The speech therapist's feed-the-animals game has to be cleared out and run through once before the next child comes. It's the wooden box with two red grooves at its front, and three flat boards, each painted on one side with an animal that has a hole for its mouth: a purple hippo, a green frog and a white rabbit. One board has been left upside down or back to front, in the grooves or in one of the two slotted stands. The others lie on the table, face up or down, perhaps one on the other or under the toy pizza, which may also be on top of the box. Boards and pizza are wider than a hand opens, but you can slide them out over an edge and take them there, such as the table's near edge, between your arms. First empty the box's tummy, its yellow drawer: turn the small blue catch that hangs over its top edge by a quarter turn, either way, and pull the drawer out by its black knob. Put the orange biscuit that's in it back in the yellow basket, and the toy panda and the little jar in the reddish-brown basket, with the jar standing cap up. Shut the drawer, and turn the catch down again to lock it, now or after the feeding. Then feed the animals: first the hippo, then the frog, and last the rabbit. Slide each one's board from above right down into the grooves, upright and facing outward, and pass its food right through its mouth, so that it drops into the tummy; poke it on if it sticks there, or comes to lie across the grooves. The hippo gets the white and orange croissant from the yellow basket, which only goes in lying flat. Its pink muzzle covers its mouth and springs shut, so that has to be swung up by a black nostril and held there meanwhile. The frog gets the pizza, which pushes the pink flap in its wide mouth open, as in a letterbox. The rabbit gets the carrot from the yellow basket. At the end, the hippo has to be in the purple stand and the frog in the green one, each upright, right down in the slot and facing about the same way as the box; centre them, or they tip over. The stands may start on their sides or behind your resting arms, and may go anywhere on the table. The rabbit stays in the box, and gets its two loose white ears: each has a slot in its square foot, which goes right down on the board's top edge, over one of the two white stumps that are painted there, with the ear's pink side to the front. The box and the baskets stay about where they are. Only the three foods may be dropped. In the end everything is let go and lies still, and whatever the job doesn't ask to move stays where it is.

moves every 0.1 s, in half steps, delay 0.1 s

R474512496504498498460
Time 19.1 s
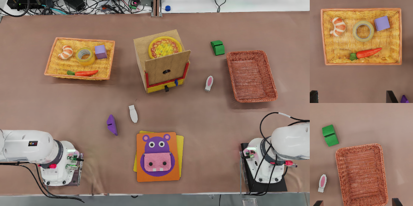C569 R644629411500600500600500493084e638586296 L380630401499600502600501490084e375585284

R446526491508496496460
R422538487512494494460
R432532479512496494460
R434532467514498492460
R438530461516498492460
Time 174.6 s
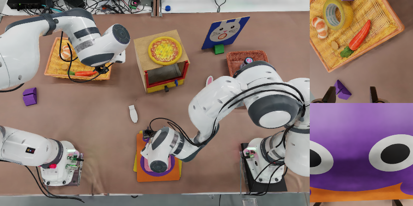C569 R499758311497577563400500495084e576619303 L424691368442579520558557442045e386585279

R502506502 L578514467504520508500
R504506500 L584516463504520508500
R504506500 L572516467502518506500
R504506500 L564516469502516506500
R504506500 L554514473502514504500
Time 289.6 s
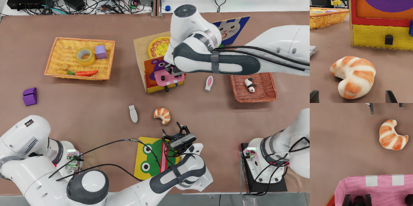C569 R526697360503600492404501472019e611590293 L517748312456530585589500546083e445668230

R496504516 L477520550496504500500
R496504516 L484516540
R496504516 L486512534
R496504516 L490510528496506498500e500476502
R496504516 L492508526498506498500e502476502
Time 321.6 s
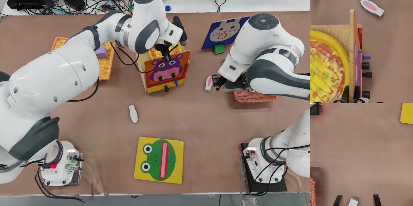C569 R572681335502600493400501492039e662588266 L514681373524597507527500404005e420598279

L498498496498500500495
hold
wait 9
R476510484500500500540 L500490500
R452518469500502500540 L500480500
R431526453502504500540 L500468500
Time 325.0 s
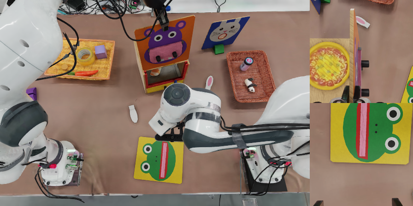C569 R511702294500600498400500504084e619586278 L508626371527596501525494403005e412594286

R415530453504508498500 L457482557510490506494
R434522469504506498500 L467494550510492506494
R434522471506506498500 L457492545508494506494
R432522469506506498500 L447490543508496504494
R424522463506506500500 L431488545508496504494
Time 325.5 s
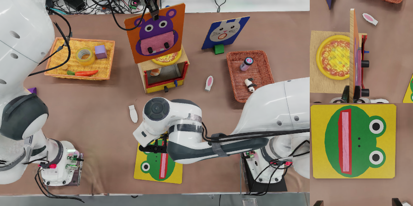C569 R499707286500600498400500507084e607590280 L498623378526597503531495405005e410594288

R438520469506506498500 L444492537508496504494e488492494
R458514481504504498500 L440494533506498504494e482490492
R476508496 L438496531506498504494
R490500504 L432496533506498504494
R496496506506502498500 L448498525506498504494
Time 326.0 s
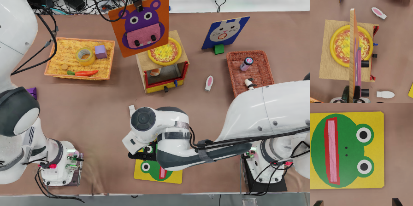C569 R492710282500600498400500509084e600593280 L485620384525597504534495406005e406592288

R500494506506502498500 L444496523
R502496506506502498500 L438494525504498504494
R502496502 L430494529504498504494
R504498502 L446494525506498502494
R504498502 L442496525506498502494
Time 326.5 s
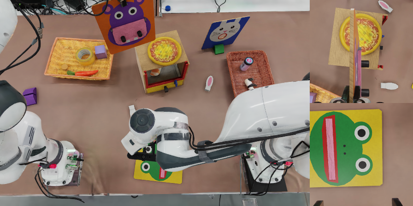C569 R491709282500600500400500509084e600593280 L469619390524597503537494407005e398589289

R502500504 L438496523506500502494e468490494
L432496525506500502494e466490496
L448496523506500504494
L444496521506500504494
L440496521506498504494e442492509
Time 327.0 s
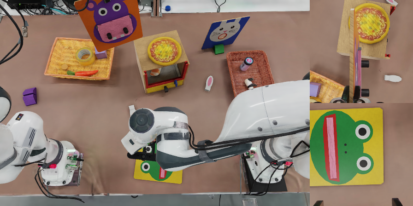C569 R491709283501600500400501510084e600593280 L456619393525597502539492408005e391587289

L432494521506498504494
L450490517
L458484515504498494494e512498478
L466488516506496494494e546500467
L470494520508494500494e575500459
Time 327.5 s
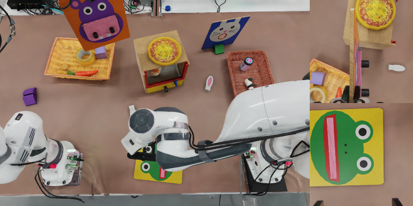C569 R491709283501600500400501510084e600593280 L443618394524597500538491408005e379586292

L468506526508494506494e595502457
L468516530506494508494e602504463
L470522532504496506494e604506471
L472528536502496506494e604508477
L474530538e602510485
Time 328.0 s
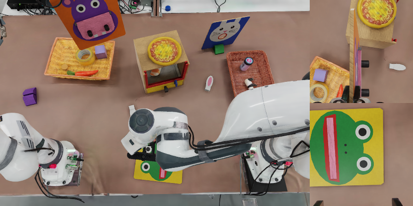C569 R491709283501600500400501510084e600593280 L438615393524597503540493409005e376585288

L480530536e600510491
L488528536e598512495
L500526532e596512497
L510524528e598512497
L514522526e598512497
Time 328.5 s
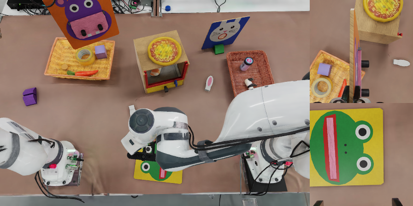C569 R491709283501600500400501510084e600593280 L432616394522597504541494409005e377585287

L514522526e598512497
L514522526e598512497
L514520526e598512497
L514514524e596510493
L514506518e592510489
L514496510e590508483
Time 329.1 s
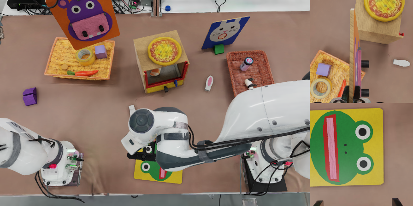C569 R491709283501600500400501510084e600593280 L432620397522597502541493409005e378585289

L512490502e586508479
L510488498e586508477
L508490498e584508477
L506496496e584508477
L506500496e584508477
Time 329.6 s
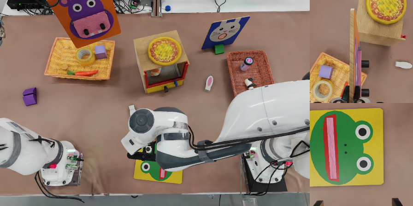C569 R491709283501600500400501510084e600593280 L433619398523597504541494409005e378585289

L506502496e584508477
L504502496e584508477
L504502496e584508477
L504502496e584508477
L504500496e584506477
L504500496e584506477
L504500496e584506475
L502500496e584506475
L502500496e584506475
L502500496e584506475
L502500496e584506475
L502498496e584506475
Le584506475
Le584506475
Le584506475
Le584506475
L472504502
L442506503498498500494
L414510505
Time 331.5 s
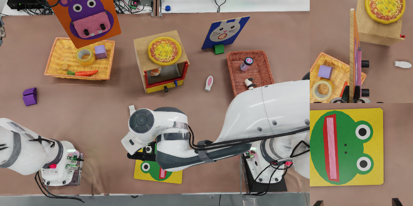C569 R491709283501600500400501509084e600593280 L433619398522597503541493409005e378585289

L414508505
L396512505
L382514501498494498495
L362518498496492498494e442494471
L372518496496490498495e440496471
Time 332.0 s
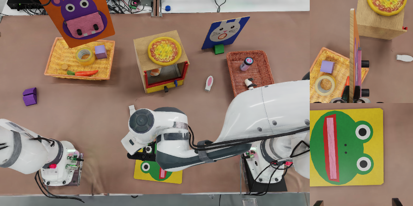C569 R491709283501600500400501509084e600593280 L425619399522598501539493408005e377585289

L366524492496490498494
L362530488496492498494
L354538484496492498494
L370536486496492498494
L368538482496494498494
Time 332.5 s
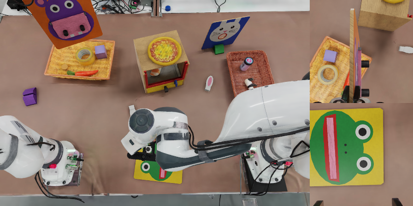C569 R491709283501600500400501509084e600593280 L408621399522598500540491409005e371585287

L366542480496494498494
L356546478496494498495
L372542480496494498495
L370546476496494496494
L368548472496494496495e430504461
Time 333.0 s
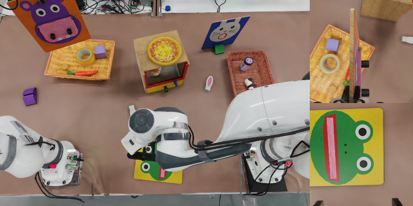C569 R491709283501600500400501509084e600593280 L394624397522598499540490409005e366585284

L360554470496494496495e426506459
L380550471496494496495
L384554467496496494494
L384558465496498496495
L376564462
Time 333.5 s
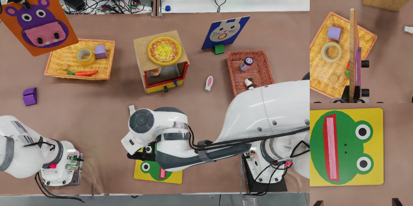C569 R491709283501600500400501509084e600593280 L379628394521598498540489409005e361585281

L392560467496498496495
L390564465498498494495
L386568461498498494495e429516453
L378574459498498494495e423518451
L396568463500498494495
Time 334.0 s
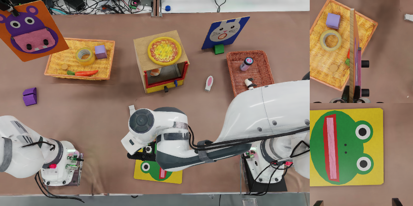C569 R491709283501600500400501509084e600593280 L364633390520598495539488409005e355586277

L402572461500498492494
L404578459500500492495
L399584457500502494495
L412578463500500494495
L412582461502500492495
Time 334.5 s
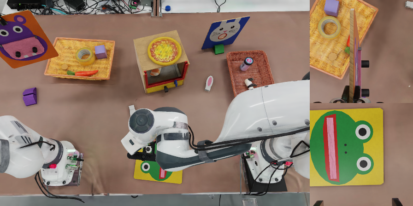C569 R491709283501600500400501509084e600593280 L351638384521598494538487408005e349587272

L409586457502500494494
L401594451504502494495
L417586455502502494495e433532445
L421590451504502492495e429536439
L425594449504504492494
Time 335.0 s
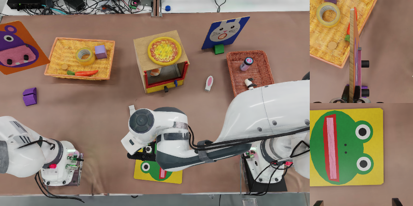C569 R491709283501600500400501509084e600593280 L338645379520598495536488408005e344589266

L421602447506506492495
L437594453504504492495
L439598449506504492495
L439602447506506494495
L433610443508508494495
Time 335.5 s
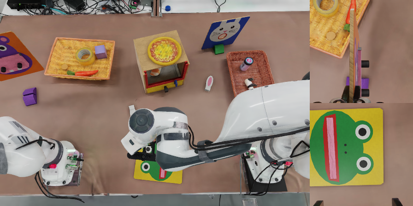C569 R491709283501600500400501509084e600593280 L327653373519598497534490406005e338593259

L447600449508506494495e447546433
L451602447510508492495e447552427
L455606445510508492495
L451614441512510494495
L465604450510508494495
